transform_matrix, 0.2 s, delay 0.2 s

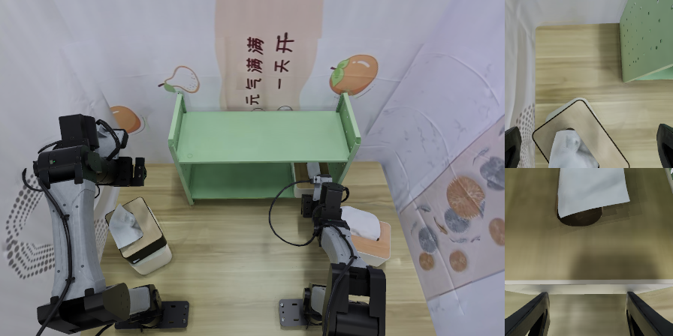R 331 -260 97, 76 -1 -66, -1 -100 1, 58. L 281 271 327, 51 -1 -86, -1 -100 0, 98. Camera -135 -37 951, 57 -2 -82, -2 -100 1
right matrix: 0.655 -0.011 0.755 0.331 -0.003 -1.000 -0.012 -0.260 0.755 0.006 -0.655 0.097; gripper: 0.058
left matrix: 0.862 -0.015 0.506 0.281 -0.011 -1.000 -0.010 0.271 0.506 0.003 -0.863 0.327; gripper: 0.098

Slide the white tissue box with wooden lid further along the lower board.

right matrix: 0.624 -0.005 0.781 0.356 0.002 -1.000 -0.007 -0.266 0.781 0.006 -0.624 0.109; gripper: 0.059
left matrix: 0.863 -0.015 0.506 0.281 -0.011 -1.000 -0.011 0.271 0.506 0.004 -0.863 0.327
